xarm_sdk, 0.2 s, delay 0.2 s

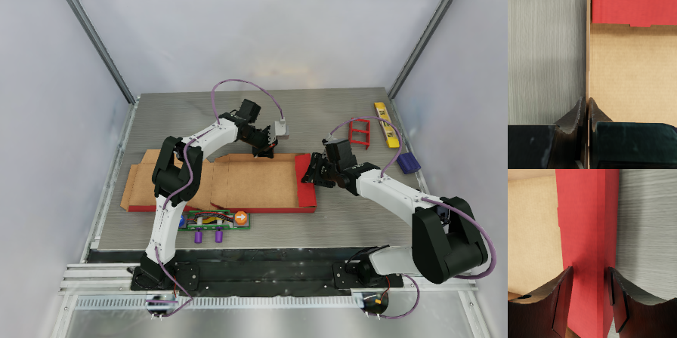R 302 -162 60, 54 28 -79, -2 -94 -35, 35. L 412 -36 51, -2 -76 -65, -100 1 2, 3. Camera -112 24 853, 50 1 -87, -1 -100 -2
right.set_servo_cartesian([302.1, -162.4, 60.3, -156.2, -30.3, -13.8])
right.set_gripper_position(323)
left.set_servo_cartesian([412.0, -35.9, 51.4, 178.2, -49.2, -89.0])
left.set_gripper_position(23)

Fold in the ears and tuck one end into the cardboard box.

right.set_servo_cartesian([301.2, -168.5, 47.8, -179.5, -29.7, -2.4])
right.set_gripper_position(307)
left.set_servo_cartesian([415.0, -39.5, 52.6, 178.1, -48.9, -89.3])
left.set_gripper_position(453)
